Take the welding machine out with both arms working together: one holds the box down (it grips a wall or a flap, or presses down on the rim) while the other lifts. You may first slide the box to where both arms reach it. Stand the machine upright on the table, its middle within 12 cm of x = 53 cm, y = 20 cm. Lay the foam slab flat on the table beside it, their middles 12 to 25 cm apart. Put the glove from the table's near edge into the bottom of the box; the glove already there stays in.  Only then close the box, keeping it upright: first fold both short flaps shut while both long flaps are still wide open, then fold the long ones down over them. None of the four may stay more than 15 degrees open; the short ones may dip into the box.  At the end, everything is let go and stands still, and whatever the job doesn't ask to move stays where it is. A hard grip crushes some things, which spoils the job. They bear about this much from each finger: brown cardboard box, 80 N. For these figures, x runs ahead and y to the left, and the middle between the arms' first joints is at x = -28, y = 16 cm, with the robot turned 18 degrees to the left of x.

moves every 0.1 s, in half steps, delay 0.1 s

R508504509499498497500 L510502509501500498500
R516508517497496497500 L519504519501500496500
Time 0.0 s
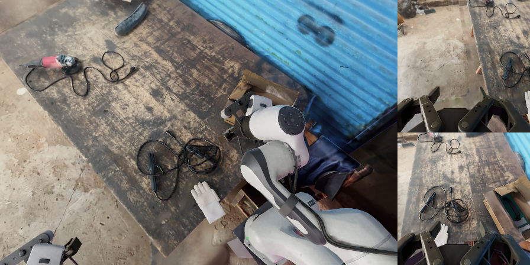C564 R527705350473587540579497561088e603660218 L396708250471588538579500561088e500662138

R534516538494492494500 L539508542505500491500
R551524558491490489500 L558512562506498487500
R548520561491492489500 L556512562506500487500
R551518570489490488500 L559512567506500487500
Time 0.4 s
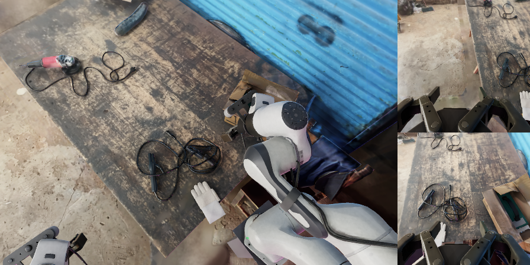C564 R531708353473589537577497563088e602658221 L400709254474588539579497561088e499661137

R551516577488488486500 L562512572507498485500
R558518583488488484500 L566514577509498484500
R549514570490490486500 L553512565506498487500
R549516570490490486500 L555512565506498487500
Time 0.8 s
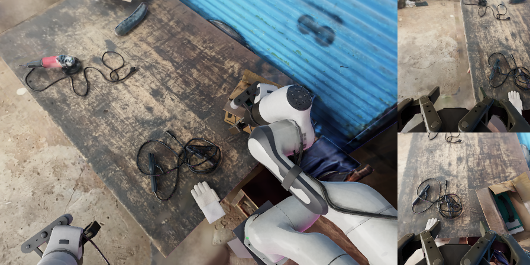C564 R539712362475592531574497567088e600650229 L409711262479589541578490561088e496659137

R553516571488488484500 L558512570507498485500
R558518575488486484500 L566512577509498484500
R547514563490488486500 L555508565506500487500
R547516565488488486500 L557508566507500485500
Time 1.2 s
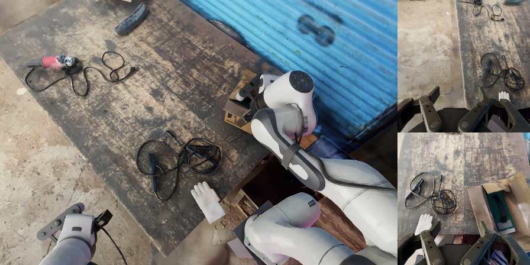C564 R546716370479594526570496571088e596643239 L418713271484588544577483561088e492656138

R548516567486488485500 L560508571507498485500
R553518573486486483500 L567506580507498483500
R544514562488488486500 L556504568506498487500
R545516564488488486500 L558504570507498485500
